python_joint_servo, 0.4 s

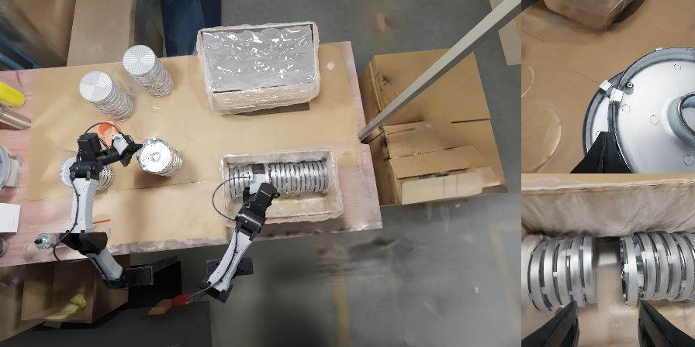R joints -34 85 91 -64 -16 -26, 325 -391 267, 59 -6 -81, -7 -100 3, 45. L joints -4 128 128 -51 40 38, 545 76 222, 42 -68 -60, -85 -53 1, 0. Camera 191 -389 1317, 17 -2 -98, -10 -100 0
right.servo_j([-0.593, 1.476, 1.591, -1.110, -0.281, -0.448])
right.gripper.move(0.045)
left.servo_j([-0.078, 2.239, 2.241, -0.894, 0.702, 0.665])
left.gripper.move(0.000)

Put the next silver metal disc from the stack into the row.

right.servo_j([-0.344, 1.209, 1.379, -0.891, -0.357, 0.238])
right.gripper.move(0.066)
left.servo_j([-0.096, 2.227, 2.260, -0.942, 0.695, 0.658])
